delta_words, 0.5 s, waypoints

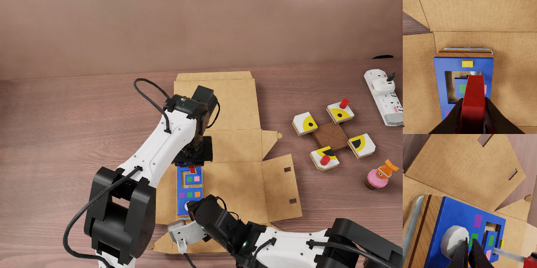R -37 837 257, -53 60 60, -27 -79 56, 0. L -35 799 357, -1 100 -1, 100 1 4, 15. Camera 898, -1 87 49, 100 1 0

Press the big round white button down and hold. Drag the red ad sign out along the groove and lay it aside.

R right 2 down 7 near 1 tipnear 1 tipright 1 L left 4 down 2 near 1 tipaway 0 close 1
